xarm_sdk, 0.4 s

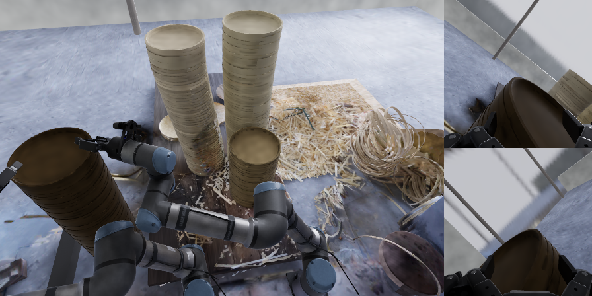R 418 558 708, 49 87 -4, 65 -39 -65, 87. L 323 752 707, 97 -22 -15, -7 -76 64, 87. Camera -244 202 1320, 67 -11 -74, -16 -99 0
right.set_servo_cartesian([418.3, 558.2, 708.4, -93.5, -49.1, -26.6])
right.set_gripper_position(848)
left.set_servo_cartesian([322.9, 752.2, 706.6, 102.7, -48.7, 67.8])
left.set_gripper_position(848)

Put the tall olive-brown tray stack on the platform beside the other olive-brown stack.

right.set_servo_cartesian([416.2, 566.4, 705.4, -93.7, -49.1, -26.4])
right.set_gripper_position(849)
left.set_servo_cartesian([326.2, 746.8, 706.4, 102.6, -48.5, 68.1])
left.set_gripper_position(849)
